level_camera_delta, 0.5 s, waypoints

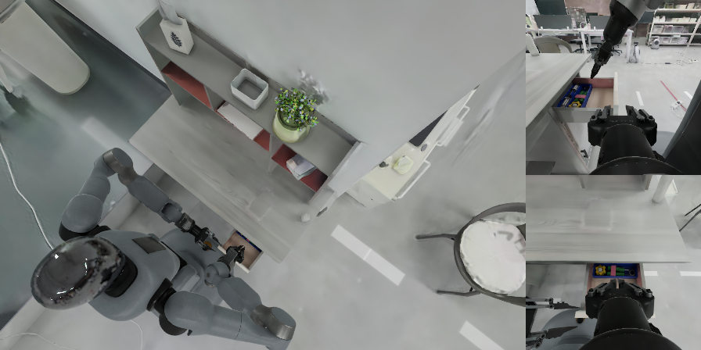R -90 1635 47, 33 86 39, 78 -2 -63, 6. L -226 1669 46, 68 50 -54, -61 -1 -79, 40. Camera 1611, 0 97 25, 100 0 0

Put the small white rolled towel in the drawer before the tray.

R604431551513523483554 L453442534499501500501
